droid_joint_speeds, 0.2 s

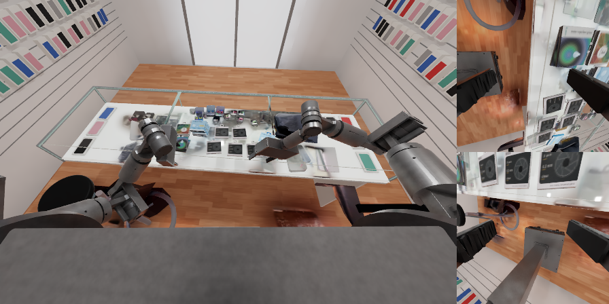R joints 166 -54 -161 -105 73 85 80, 465 -157 117, 17 42 -89, 8 -91 -41, 96. L joints 54 89 -52 -102 -7 127 -143, 500 261 103, 26 0 -97, 97 0 26, 96. Torso joints 259. Base. Head 0 56. Camera 64 1 768, 56 -1 -83, -1 -100 0

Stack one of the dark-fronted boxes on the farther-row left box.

[0.00, 0.00, 0.00, 0.00, 0.00, 0.00, 0.00, 0.01, 0.00, 0.00, 0.00, 0.00, 0.00, 0.00, 0.00, 0.01, 0.000, 0.050, 0.007, 0.00, 0.00, 0.00]
